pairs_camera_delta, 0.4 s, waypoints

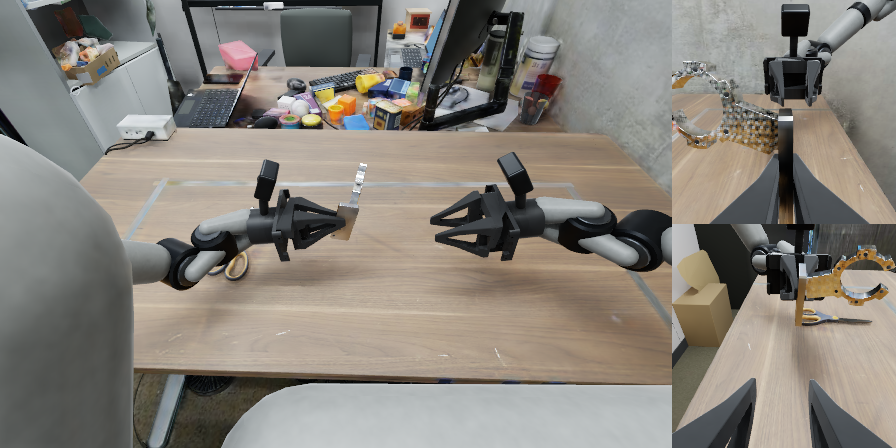R 158 7 501, -98 12 13, 0 -72 70, 33. L 3 -5 512, 99 -7 -7, 0 71 -70, 8. Base. Camera 535, 0 -70 -72

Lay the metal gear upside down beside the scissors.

R: position x=+29 y=-3 z=-5 rotation rx=+0.5 ry=+4.2 rz=-2.8 grip=+1 | L: position x=-8 y=+7 z=+15 rotation rx=+0.0 ry=-9.0 rz=+6.2 grip=-8 | base forward=+0 left=+0 turn_left=+0.0
